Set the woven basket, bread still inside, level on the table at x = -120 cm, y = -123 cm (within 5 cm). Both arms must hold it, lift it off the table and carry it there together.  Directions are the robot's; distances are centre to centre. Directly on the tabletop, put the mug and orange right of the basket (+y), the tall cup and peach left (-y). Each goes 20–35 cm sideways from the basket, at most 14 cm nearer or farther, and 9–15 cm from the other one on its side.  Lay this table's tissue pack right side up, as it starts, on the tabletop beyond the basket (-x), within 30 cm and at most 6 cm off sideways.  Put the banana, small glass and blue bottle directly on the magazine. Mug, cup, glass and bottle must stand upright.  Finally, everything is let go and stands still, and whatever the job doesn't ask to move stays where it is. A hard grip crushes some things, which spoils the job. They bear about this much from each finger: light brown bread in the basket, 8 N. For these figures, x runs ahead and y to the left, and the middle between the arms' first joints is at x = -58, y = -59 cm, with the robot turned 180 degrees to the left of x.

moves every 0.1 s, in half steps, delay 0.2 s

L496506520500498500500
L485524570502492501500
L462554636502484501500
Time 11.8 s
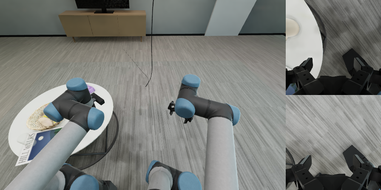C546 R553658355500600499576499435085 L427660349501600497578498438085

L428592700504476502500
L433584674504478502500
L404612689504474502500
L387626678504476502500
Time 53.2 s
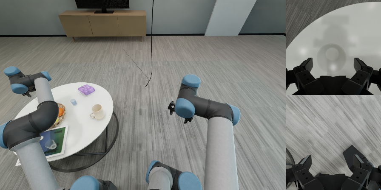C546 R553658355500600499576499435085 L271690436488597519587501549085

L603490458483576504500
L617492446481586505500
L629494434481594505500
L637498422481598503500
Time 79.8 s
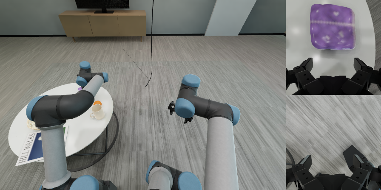C546 R553658355500600499576499435085 L373699464480597513555500583084

L495546498500500500480
L495548498500500500494
L496550498
L496550498
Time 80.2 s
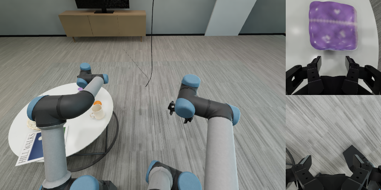C546 R553658355500600499576499435085 L372703464480597513555500583050

L496552498
L496550498
L487540505
L479530513500496500500
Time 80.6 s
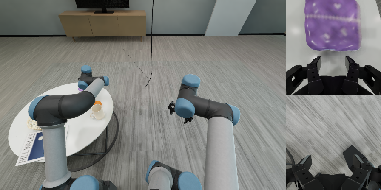C546 R553658355500600499576499435085 L372709464480597513555500583050

L470520519500494500500
L465512524500492500500
L466508529502484501500
L466504533502476501500
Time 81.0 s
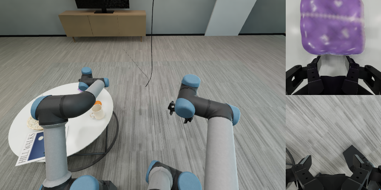C546 R553658355500600499576499435085 L370713466479597512554501584050

L467502536500470500500
L467500536500466500500
L467500536500462500500
L467500536500458500500
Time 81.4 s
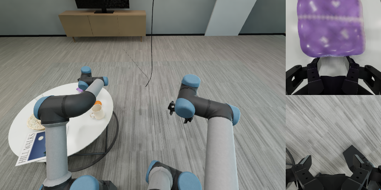C546 R553658355500600499576499435085 L367713470478597511546501589050

L467500536500454500500
L469500537500452500500
L465500535500452500500
L464500532502452501500
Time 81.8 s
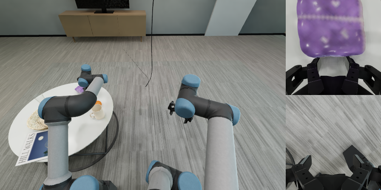C546 R553658355500600499576499435085 L363713474477597507529501596050

L460500531502454501500
L461500529502454501500
L456500520500466500500
L453500512500478500500
